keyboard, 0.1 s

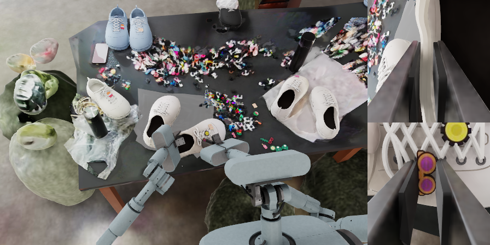R 88 1092 536, -43 70 57, 88 19 44, 13. L -26 1101 582, 27 62 74, 30 67 -68, 8. Camera 1244, 0 86 50, 100 0 0

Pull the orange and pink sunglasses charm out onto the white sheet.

R> d3 r4 s3 x13 L> x8
